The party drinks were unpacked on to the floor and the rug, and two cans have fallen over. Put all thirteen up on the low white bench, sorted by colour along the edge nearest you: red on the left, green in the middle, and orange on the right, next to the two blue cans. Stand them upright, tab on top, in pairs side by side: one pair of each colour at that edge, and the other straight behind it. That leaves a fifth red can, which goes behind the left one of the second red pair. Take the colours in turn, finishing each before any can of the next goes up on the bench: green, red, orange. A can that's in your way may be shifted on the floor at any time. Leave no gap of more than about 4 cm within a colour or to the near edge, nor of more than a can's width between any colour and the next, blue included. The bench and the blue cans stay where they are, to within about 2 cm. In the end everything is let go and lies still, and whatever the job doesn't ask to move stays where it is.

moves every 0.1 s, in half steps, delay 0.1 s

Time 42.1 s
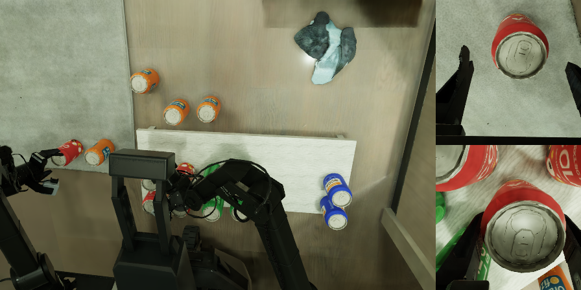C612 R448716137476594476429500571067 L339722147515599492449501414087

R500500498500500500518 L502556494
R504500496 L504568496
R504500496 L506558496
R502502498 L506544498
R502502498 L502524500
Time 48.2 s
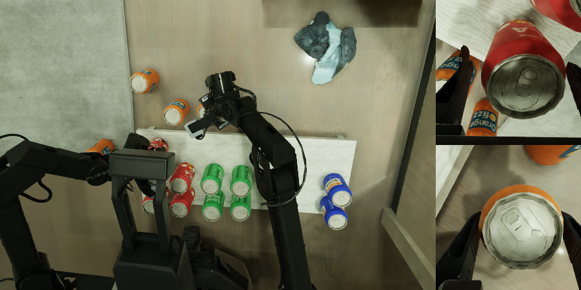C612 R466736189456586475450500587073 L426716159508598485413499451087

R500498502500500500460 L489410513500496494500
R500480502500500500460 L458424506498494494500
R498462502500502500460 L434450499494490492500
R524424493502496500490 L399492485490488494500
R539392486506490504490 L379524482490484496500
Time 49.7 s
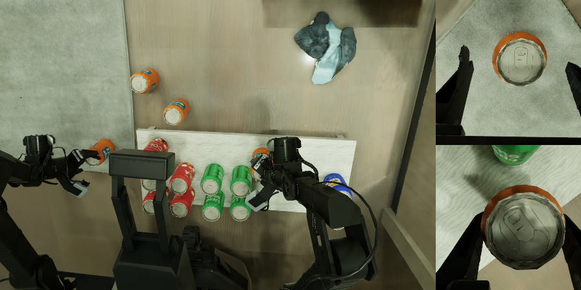C612 R512708152470590469424497565066 L370721148524594474429499430087

R541500348490482500490
R527504343486480503490
R516514361484484503490
R507520386484488503490
R503528436490494502490
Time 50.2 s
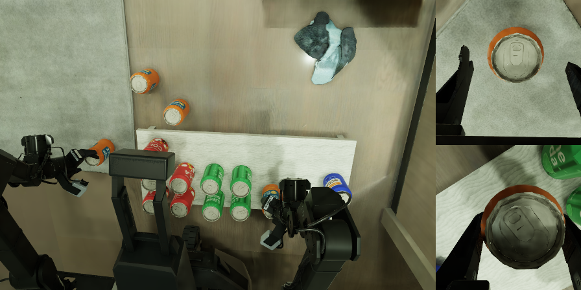C612 R520712120475588461414499552066 L369722148524594475429499429087

R501530472494498502490
R500516492
R498504496
R498500496
hold
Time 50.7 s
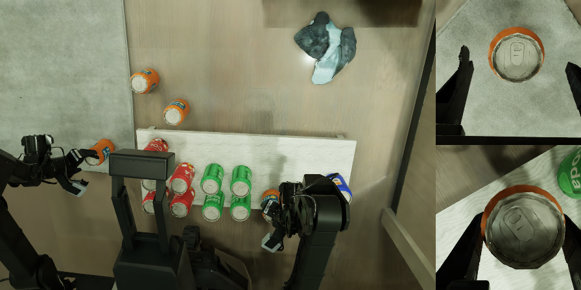C612 R520716115475587458414499550066 L369722148524594475429499429087

R500500496
R500500494
R498500496
hold
R500500496498500500522
R500498494498500500523
R502484500498500500518
R506470510
R507446522
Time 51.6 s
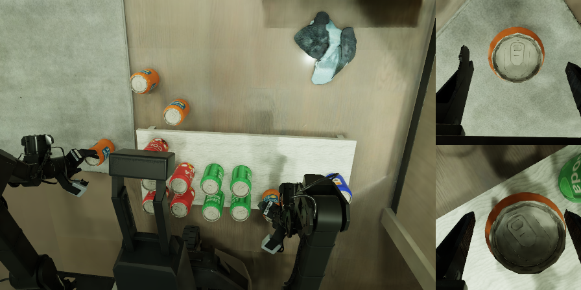C612 R520714114475586456413500550087 L369722148524594475429499429087

R509430528
R490428548504508498500
R473434567504514498500
R438456595504520504500
R415476610502524506500
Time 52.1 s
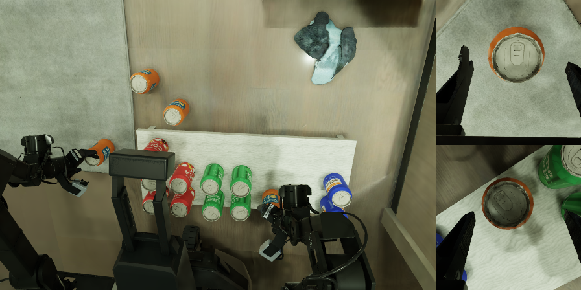C612 R518699122473585455418504557087 L369722148524594475429499429087

R397496615502524506500
R391504613500524506500
R387514603498524504500
R389522601498524502500
R386532597500524502500
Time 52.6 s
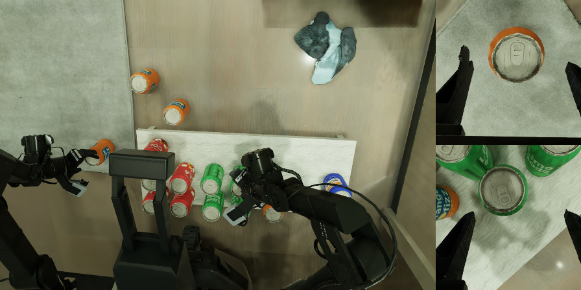C612 R494699148463584461433505574087 L369722148524594475429499429087

R388538595502526500500
R388544589502526498500
R390548587504526498500
R388552585506528500500
R390554585506530500500
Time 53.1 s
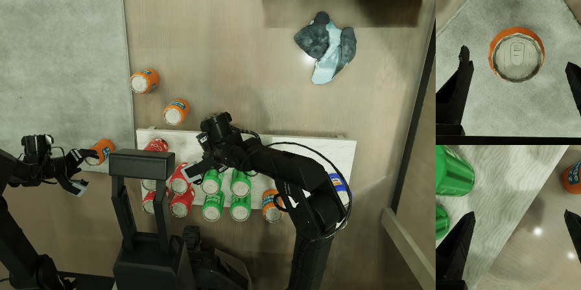C612 R467709169456585471452506588087 L369722148524594475429499429087

R396554579508528500500
R399552577510528500500
R426536555508522500500
R450524538506516502500
R479508521504508500500
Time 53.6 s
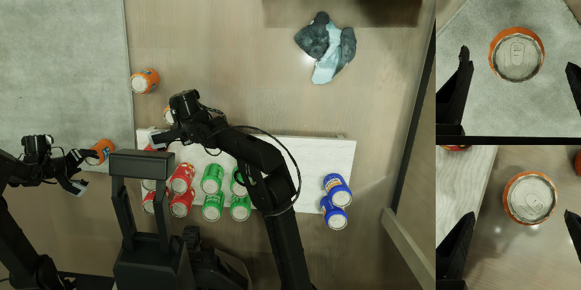C612 R445721185452586485472501596087 L369722148524594475429499429087

R495500514
R498496506
R500498506
R500498504
R500498504
hold
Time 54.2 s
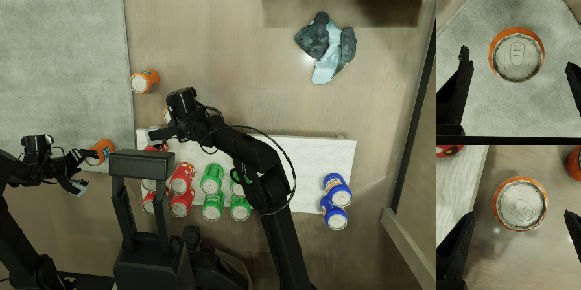C612 R443722187452587487474500597087 L369722148524594475429499429087

hold
R496518502
R492538500
R488564497
R488584495
R490572496
R494554498
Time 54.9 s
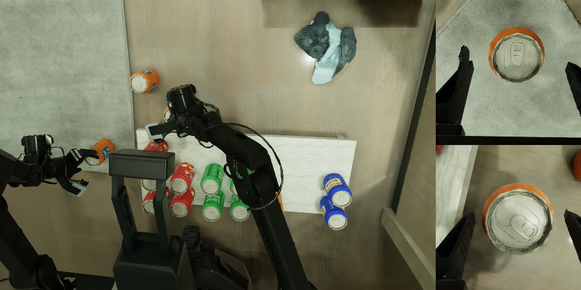C612 R440733187452587487474500597087 L369722148524594475429499429087

R498526502
R500508506
hold
hold
hold
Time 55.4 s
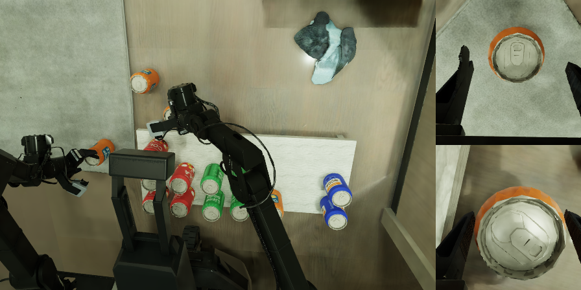C612 R439738187452587488475500597087 L369722148524594475429499429087

hold
R502502500500500502460
R504502500498500502460
R504504498498500500460
R502502502500500500460
R500482502500500500460
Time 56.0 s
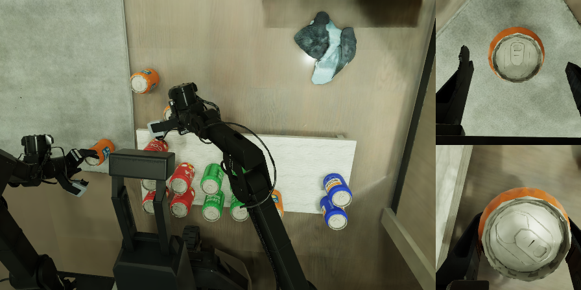C612 R440738186451586487474500597066 L369722148524594475429499429087

R498462500500500500460
R528430497500498502490
R548400496500496508490
R586390494502494510490
R608402487505494512490
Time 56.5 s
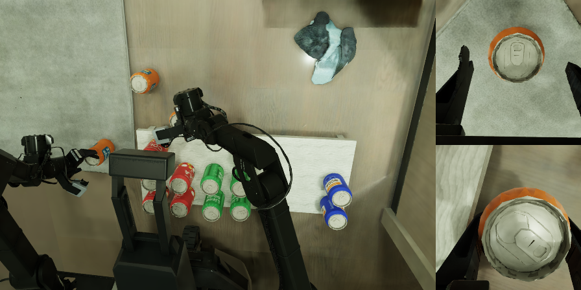C612 R448728184453587485472501596066 L369722148524594475429499429087

R626424464502496508490
R634442446498496506490
R633456430498496504490
R635468426498496502490
R632478420
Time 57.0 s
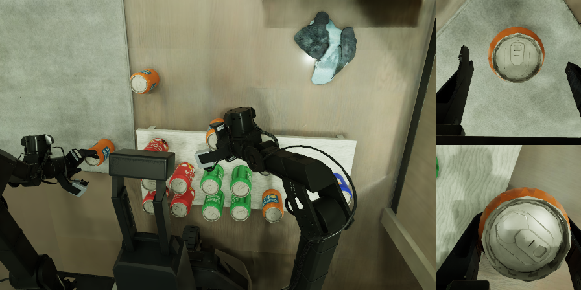C612 R479714175448584486468497595066 L369722148524594475429499429087

R630486416
R626490410498502496490
R624492408498502494490
R620494406498502494490
R618498405496504492490
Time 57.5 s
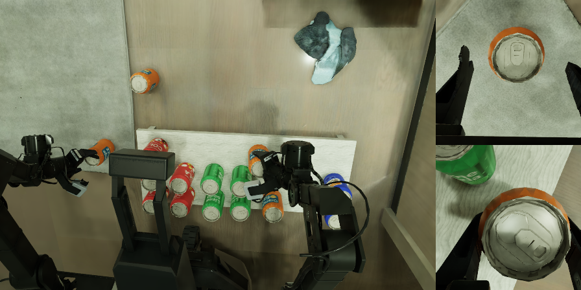C612 R507712157449585486467496594066 L369722148524594475429499429087

R613500399496508492490
R609502393496510492490
R600504377494510492490
R592504370494512494490
R555510379490512500490
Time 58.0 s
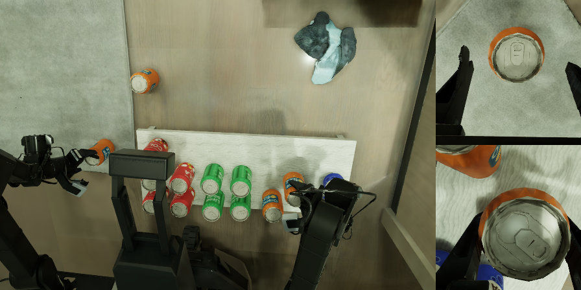C612 R537713132453587490469494595066 L369722148524594475429499429087

R523518393486512503490
R497524440492508506490
R495528474494506502490
R494518496
R492506500
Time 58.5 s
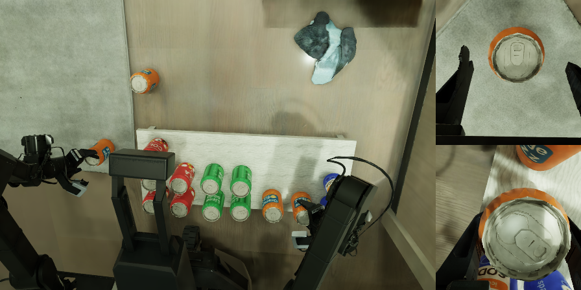C612 R543718115453587487474501597066 L369722148524594475429499429087

R490504500
R490504500
R492504500
R492504498
R490504500
R492504500
R492504500500500504522
R492504500500500504522
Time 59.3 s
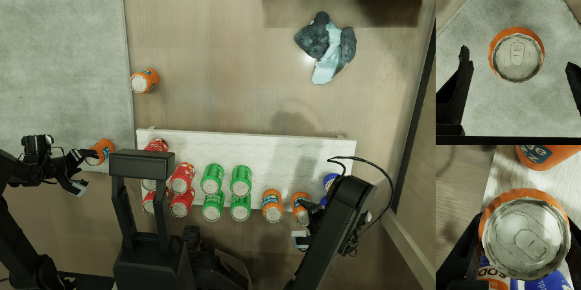C612 R543718115453587487475501597067 L369722148524594475429499429087

R498492500500498504518
R506480500
R514464503
R516452507
R509444512496510496500
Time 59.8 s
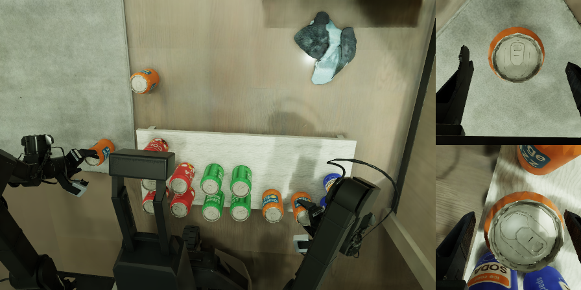C612 R543714114451586486473500596087 L369722148524594475429499429087

R501444516490520494500
R475446529472540495500
R454450544458556496500
R435468559458556500500
R427486563458554504500
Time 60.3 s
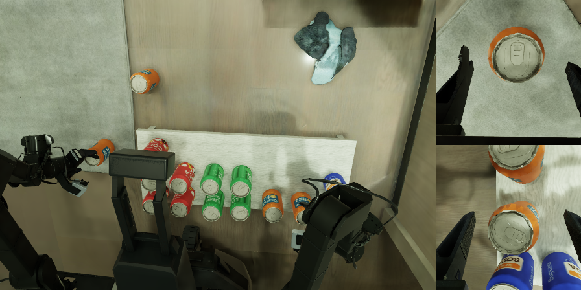C612 R540701119449585483502521598087 L369722148524594475429499429087

R419498568460552506500
R417504570460550508500
R411508572462550508500
R409510574462550508500
R401512577462552508500
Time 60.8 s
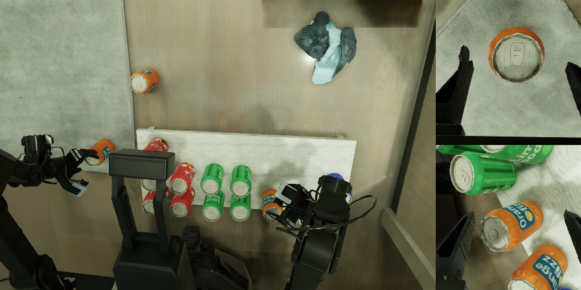C612 R519701136437575479552561560087 L369722148524594475429499429087

R399514577460554506500
R396516579460554506500
R393518577456556508500
R390520579456558508500
R388520579456560506500
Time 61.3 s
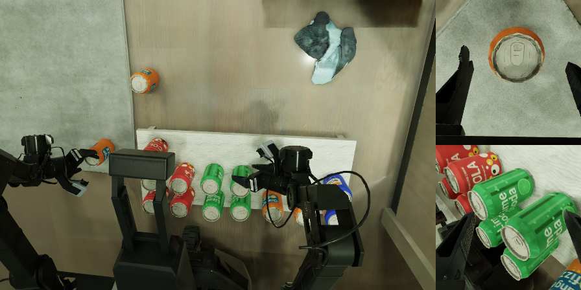C612 R495706155426566486567574497087 L369722148524594475429499429087

R386520579456560506500
R385520577456562508500
R383520577458564508500
R383520577456564510500
R381520576459564512500
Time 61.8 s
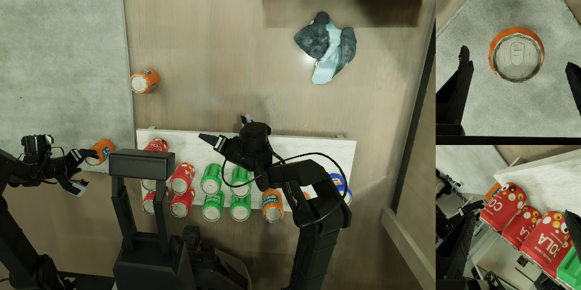C612 R468712175422562504543559432087 L369722148524594475429499429087

R384522579460566512500
R383520575461568514500
R385518575461572514500
R385516573465574516500
R385516571467574518500
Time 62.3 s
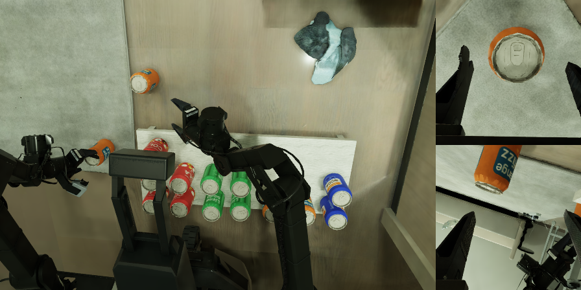C612 R441718194428562530484527405087 L369722148524594475429499429087

R395516565471572517500
R403512561475570517500
R432504541483550513500
R453500524490532508500
R481498513496516504500
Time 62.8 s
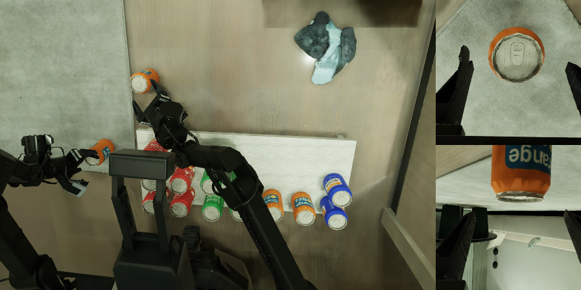C612 R420721208443564552433501426087 L369722148524594475429499429087

R494498508
hold
hold
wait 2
R496520500
R492536504
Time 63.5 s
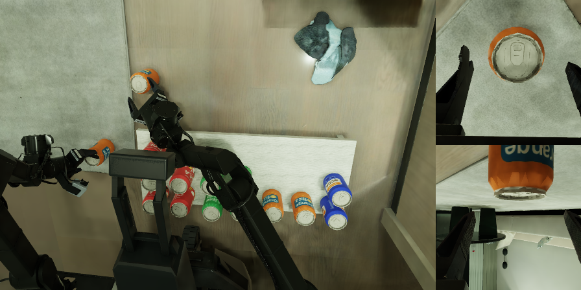C612 R419721209445564554429500429087 L369722148524594475429499429087

R492556506
R492562508
R492550510
R494536510
R498518510
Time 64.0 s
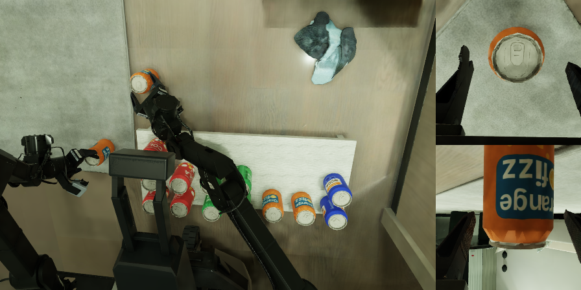C612 R416733211445564553430499429087 L369722148524594475429499429087

R500508508
R502504506
R502502504
hold
hold
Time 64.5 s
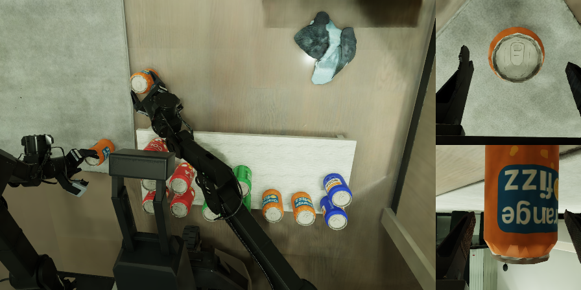C612 R416735212445564554429500429087 L369722148524594475429499429087

hold
hold
hold
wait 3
R500500500500500500460
R500500500500500500460
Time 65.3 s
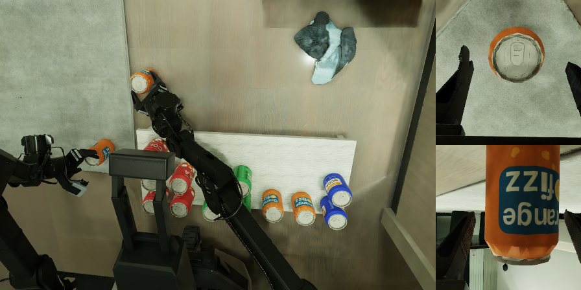C612 R416735212445564554429500429087 L369722148524594475429499429087

R500500500500500500460
R500500500500500500460
R498494500500500500460
R496488502500502500460
R498470498498500500490
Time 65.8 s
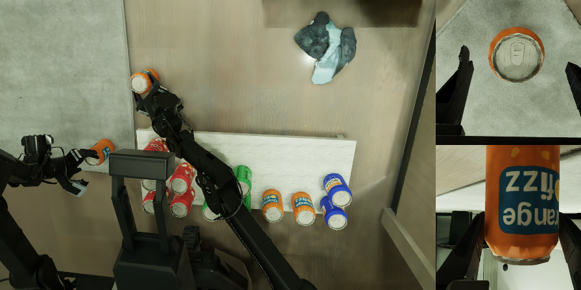C612 R416735212445564554429500429066 L369722148524594475429499429087

R504452498498498500490
R523436487500482502490
R541424484502470504490
R577420476502456502490
R607424467502446500490
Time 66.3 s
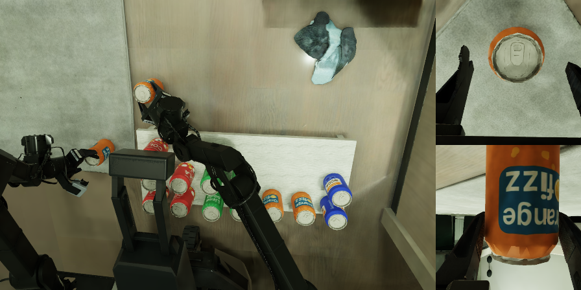C612 R422728204439567542442499418066 L369722148524594475429499429087

R626438456502442498490
R628444446502440498490
R627450440500442498490
R627454438500444500490
R627458436500448500490
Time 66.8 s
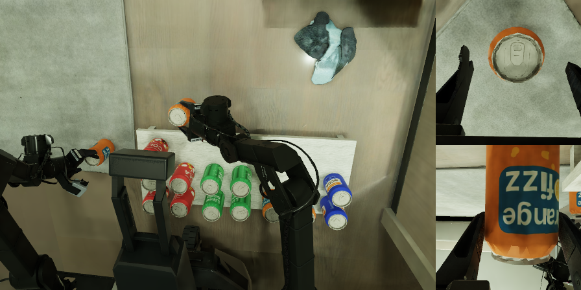C612 R452717190428569506492500400066 L369722148524594475429499429087

R629460438502450498490
R627464434502452498490
R625468430500452498490
R623476424498452498490
R622478420496454498490
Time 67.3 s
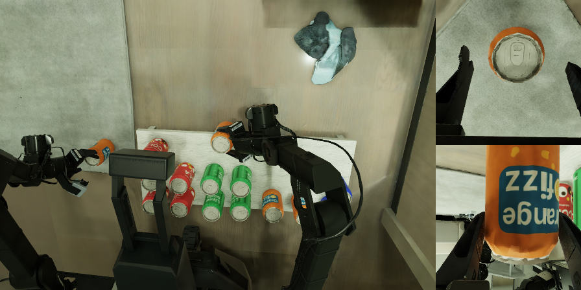C612 R484711172434570474539502408066 L369722148524594475429499429087

R618484414494454498490
R616486409492454498490
R603492397490452502490
R595494386488452505490
R567506393486458505490
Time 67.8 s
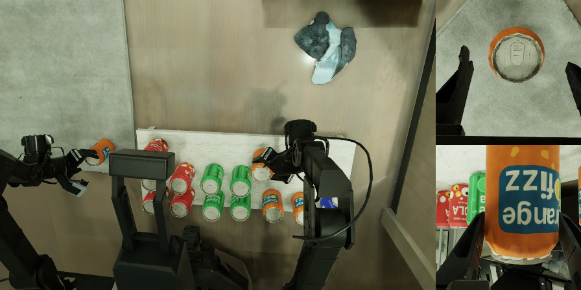C612 R510710153450570449572502431066 L369722148524594475429499429087

R546516404484466505490
R518524445490482506490
R505528478494496502490
R500514496
R498504500
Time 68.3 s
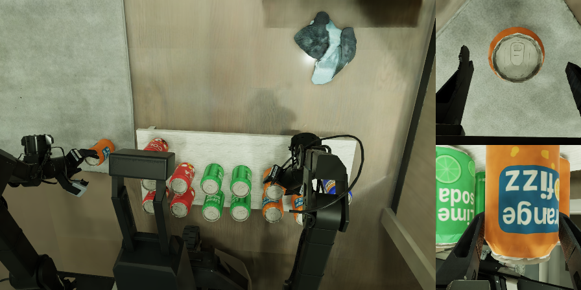C612 R521715136462564433587500450066 L369722148524594475429499429087

hold
hold
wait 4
R500504500500500500523 L502514500
R500504500500500500523 L502530498
R500502498500500500518 L506554496
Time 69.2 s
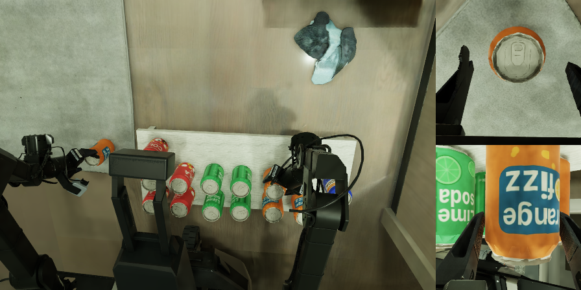C612 R521715136462564433587500450069 L369722148524594476429500429087

L506568494
R500496502 L508558494
R500498504 L506542496
L502522498
L500508502
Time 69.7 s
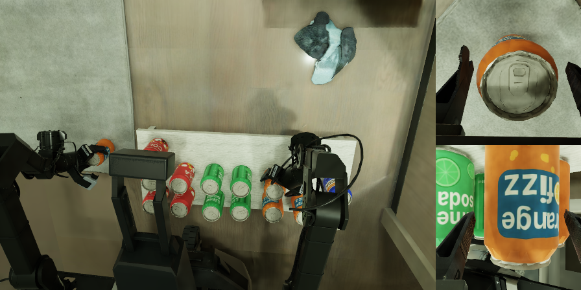C612 R521716135462564433587500450087 L370735147524594475429499429087

hold
hold
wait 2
R504482508 L500502502500500500460
R511466514 L500502502502500500460
R516440533 L500500500502500500460
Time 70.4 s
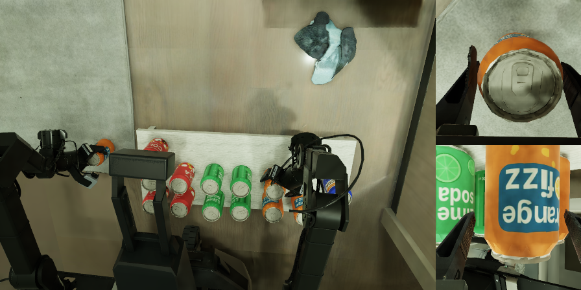C612 R521715135462563433587500450087 L370736147524594475429500429074

R520422547504500496500 L500500500500500500460
R505426576515504487500 L500482500500500500460
R488438593523508481500 L498464496500500498460
R461466606533512478500 L515446517502492500490
R441486613539514478500 L532438539504484504490
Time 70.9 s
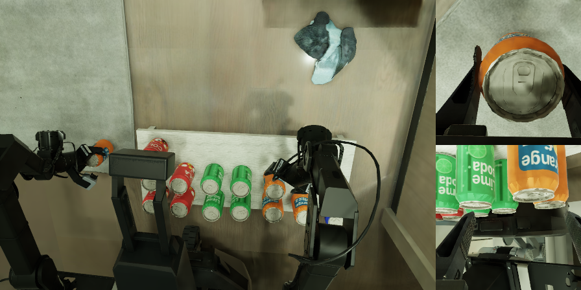C612 R522698151467574441584495446087 L370732148524594476430500429066

R444496587532510489500 L564446577510472504490
R459498556522508497500 L587456600514464501490
R481502525510504498500 L601468607516462499490
R492500508 L607474611516458497490
L619480599512456495490
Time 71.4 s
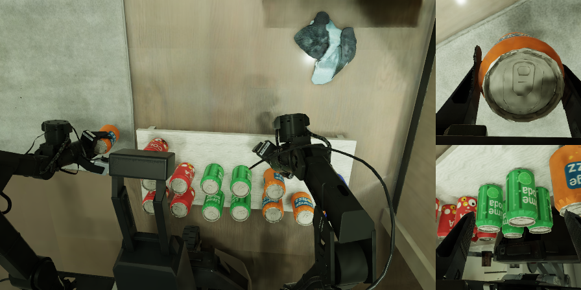C612 R513697166471586458579498439087 L384723165523597489451501413066

L626484590510456494490
L639492572506456492490
L645498555502456490490
L652502537497456488490
L653506529496454490490
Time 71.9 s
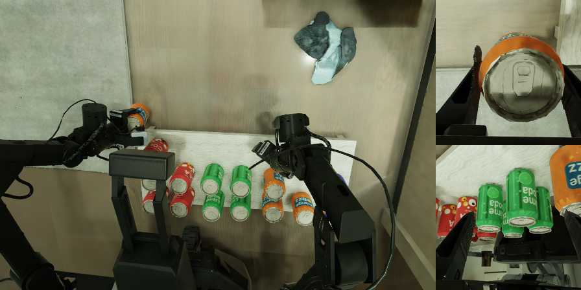C612 R513697166471586459580498439087 L413722184523597504492507401066

L655508519496454490490
L659510511497454488490
L656514503497454488490
L656516499500454490490
L654518497502452490490
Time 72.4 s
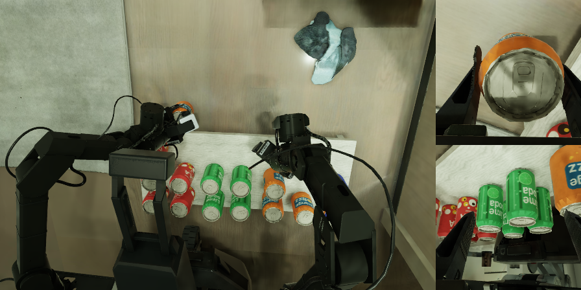C612 R513697166471586459579498439087 L452726188524596512539502408066

L652520493503450488490
L626524492504458490490
L602528493504466490490
L554528504504482494490
L522524509504494496490
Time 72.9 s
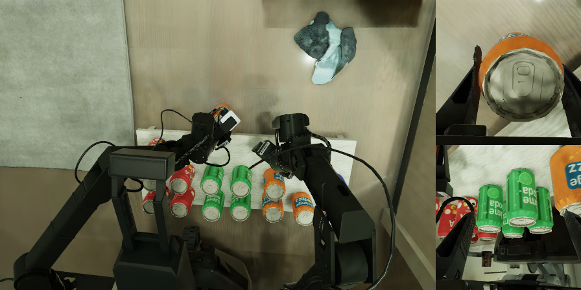C612 R513697166471586459579498439087 L480735184523595521568499427066

L505510514
L500502510
hold
hold
hold
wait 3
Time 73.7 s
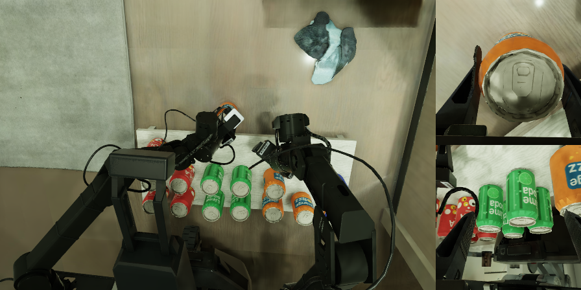C612 R513697166471586459579498439087 L482736186524594523570500429066

hold
R498500498 L500500502500500500522
L500500502500500500522
L498488498500500500519
L496474494
